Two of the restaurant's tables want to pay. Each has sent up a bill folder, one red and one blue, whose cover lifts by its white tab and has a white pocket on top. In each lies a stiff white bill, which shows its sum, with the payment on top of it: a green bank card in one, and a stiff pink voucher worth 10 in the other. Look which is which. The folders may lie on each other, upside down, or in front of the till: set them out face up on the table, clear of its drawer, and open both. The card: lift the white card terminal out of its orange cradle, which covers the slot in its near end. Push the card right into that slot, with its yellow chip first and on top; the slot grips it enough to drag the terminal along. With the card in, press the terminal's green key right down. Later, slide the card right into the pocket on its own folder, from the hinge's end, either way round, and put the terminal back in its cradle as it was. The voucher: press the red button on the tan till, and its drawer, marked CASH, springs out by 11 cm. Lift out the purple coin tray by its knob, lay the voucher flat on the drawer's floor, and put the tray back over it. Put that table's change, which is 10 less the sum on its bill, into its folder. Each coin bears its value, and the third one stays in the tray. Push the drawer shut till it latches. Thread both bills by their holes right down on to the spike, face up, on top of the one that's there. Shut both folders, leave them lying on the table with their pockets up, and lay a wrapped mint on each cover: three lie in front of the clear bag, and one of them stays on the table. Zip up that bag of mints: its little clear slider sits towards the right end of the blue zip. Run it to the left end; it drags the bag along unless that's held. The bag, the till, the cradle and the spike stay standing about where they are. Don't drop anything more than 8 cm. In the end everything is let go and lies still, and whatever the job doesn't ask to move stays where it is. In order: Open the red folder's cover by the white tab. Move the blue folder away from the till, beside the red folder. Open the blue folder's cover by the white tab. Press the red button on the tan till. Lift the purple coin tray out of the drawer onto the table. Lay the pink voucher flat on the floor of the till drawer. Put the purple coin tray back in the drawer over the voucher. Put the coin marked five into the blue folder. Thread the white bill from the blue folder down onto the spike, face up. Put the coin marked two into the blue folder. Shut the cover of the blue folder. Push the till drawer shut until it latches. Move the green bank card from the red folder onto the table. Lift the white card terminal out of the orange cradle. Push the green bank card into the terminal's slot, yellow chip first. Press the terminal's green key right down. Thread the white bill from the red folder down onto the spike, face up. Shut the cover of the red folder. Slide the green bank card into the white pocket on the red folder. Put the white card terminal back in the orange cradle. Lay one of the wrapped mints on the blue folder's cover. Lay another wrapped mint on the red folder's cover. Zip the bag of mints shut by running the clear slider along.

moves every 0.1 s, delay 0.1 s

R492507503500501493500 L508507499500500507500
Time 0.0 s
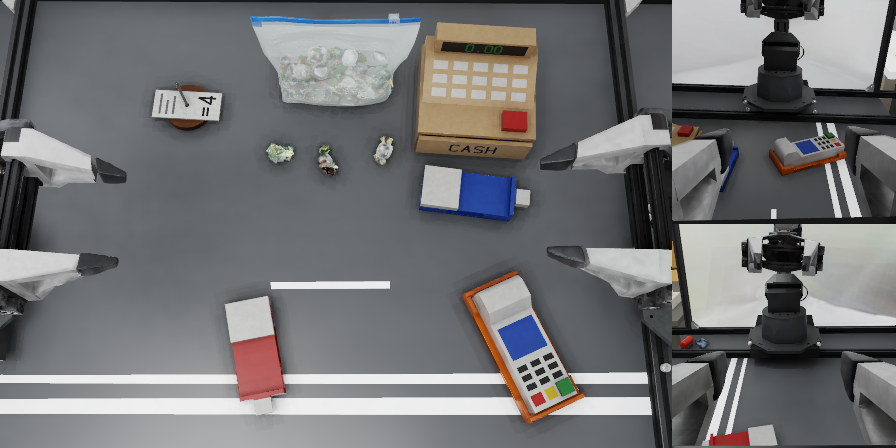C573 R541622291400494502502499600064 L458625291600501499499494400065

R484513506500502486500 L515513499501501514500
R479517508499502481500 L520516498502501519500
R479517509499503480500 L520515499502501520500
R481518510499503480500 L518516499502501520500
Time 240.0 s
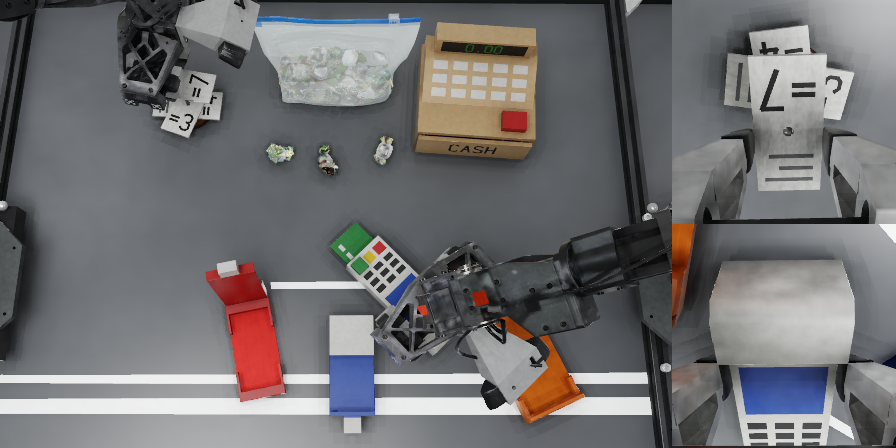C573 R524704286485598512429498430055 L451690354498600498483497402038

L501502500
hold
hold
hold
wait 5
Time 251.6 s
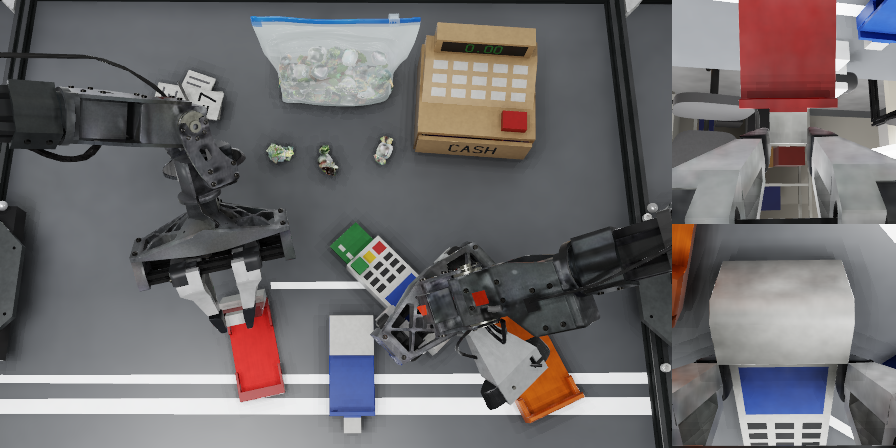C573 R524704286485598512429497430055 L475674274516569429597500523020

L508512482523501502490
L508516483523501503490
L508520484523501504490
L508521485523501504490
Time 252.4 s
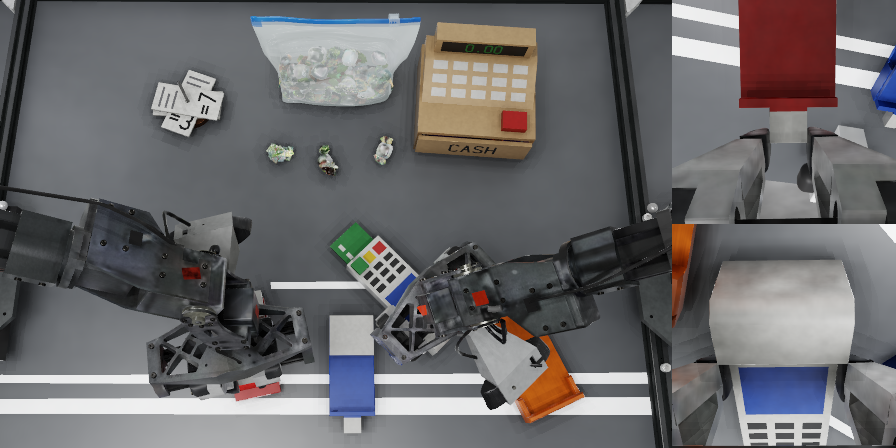C573 R524704286485598512429497430055 L476685261505597474597501523020

L508524492523502503490
L507517496516503501490
L507516498514503501490
L507515499513502501490
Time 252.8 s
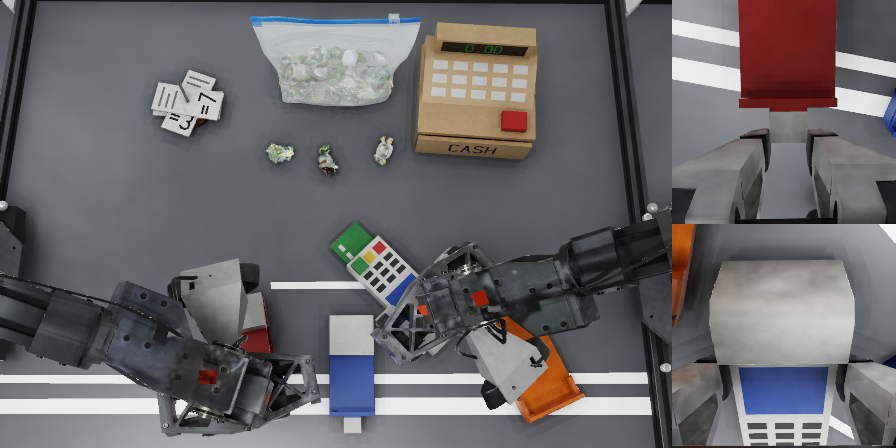C573 R524704286485598512429497430055 L477691258501600497598500522020

L507516498514501502490
L507511500510501501490
L505510500509501501490
L505509501508502500490
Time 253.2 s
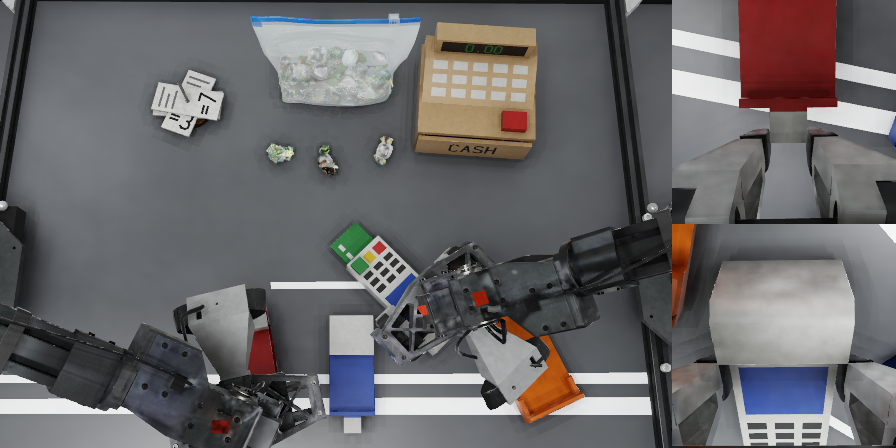C573 R524704286485598512429497430055 L477695257498600510597500522020

L505510501509502501490
L505509501509502501490
L504509501509502501490
L505508501508502501490
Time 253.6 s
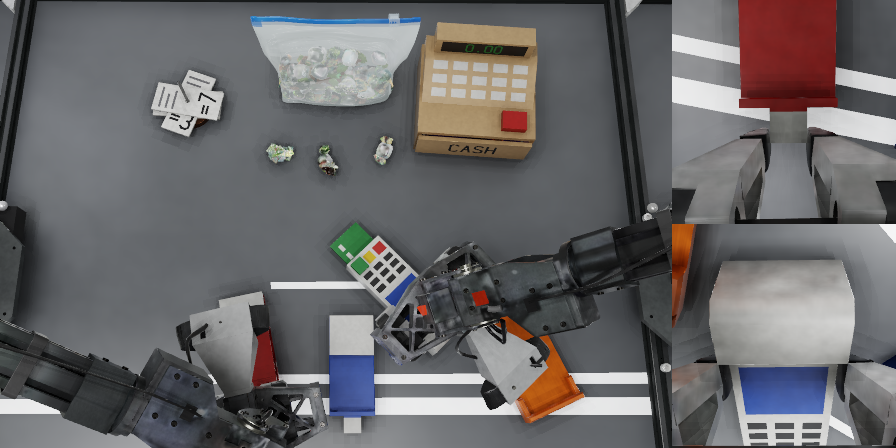C573 R524704286485598512429498430055 L477698257496598518598500522020

L505505502506501500490
L505502502503501499490
L505502502
L506501502
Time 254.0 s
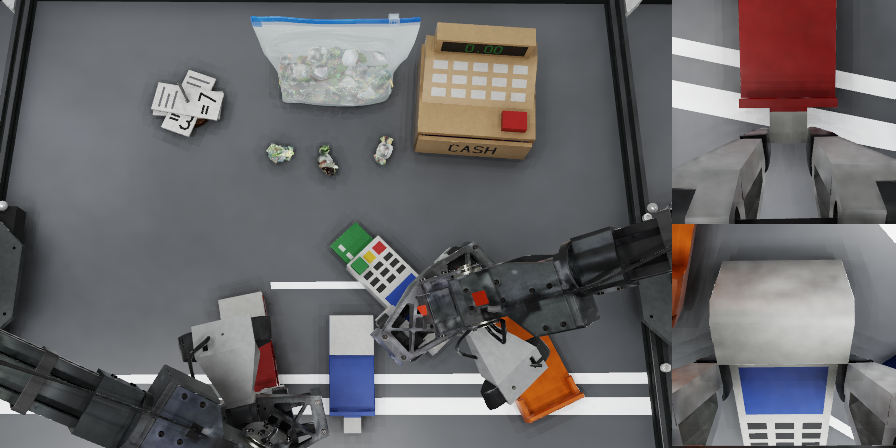C573 R524704286485598512429498430055 L477699257495597523598500522020

L506501502
L506501502
L506501502
L506501502
L506501502
L506501502
L506501502
L505501502
L506500501
R497490499500500501490 L506511501509502501490
R495480499500500502490 L507521500517502502490
R495468499 L506518500514502502490
R492458499501499503490 L505508499507502500490
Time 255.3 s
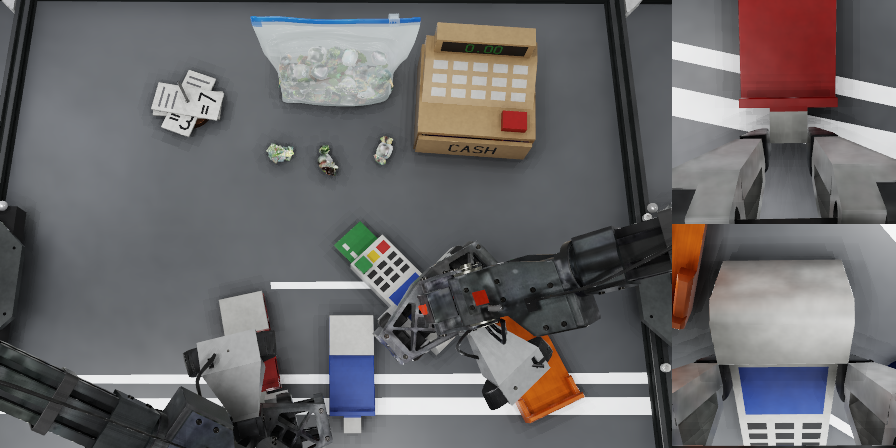C573 R525703286487598512428499431055 L477703257492594533597500522020

R493466499501499503490 L505501501503502499490
R493478499501498503490 L504499502
R495490499501498502490 L503500503502502499521
R497495499 L504500502501502499521
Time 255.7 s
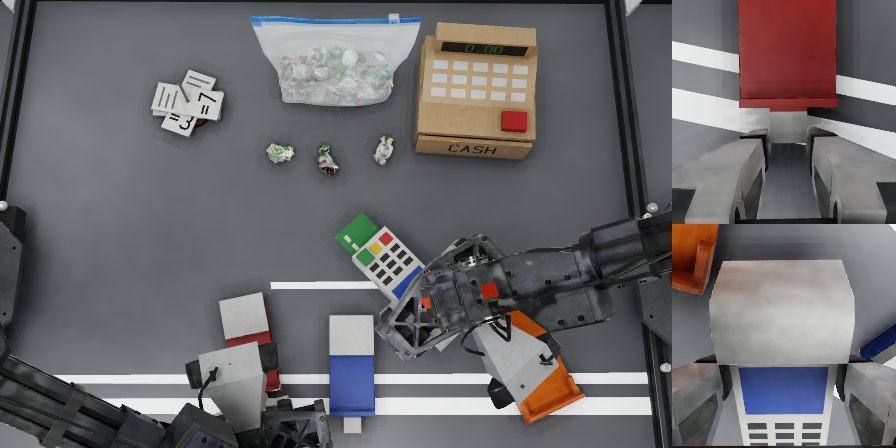C573 R526696287488598513428501431055 L477704257492593536598500522021

R495495499 L504500501501501499517
R496495499 L503500502
R497495499 L504499501
R497495499 L504500502
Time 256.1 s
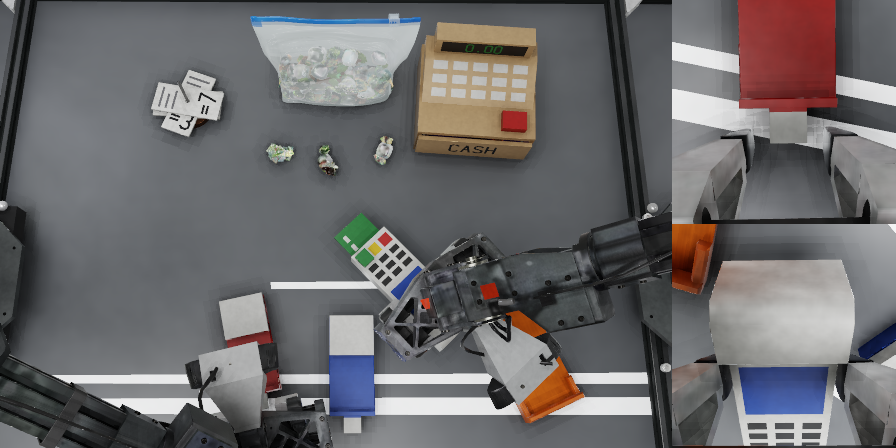C573 R525696287488598513428500431055 L477703257492593536598500522039

R497494499 L504500502
R497495499 L504500502
R497495499 L504500501
R497495499 L503500501
R497495499 L506486497500503499500
R497495499 L509472492499504499500
R497495499 L512465490498505498500
R497495499 L511463495494511499500
R498496500 L508467504492516502500
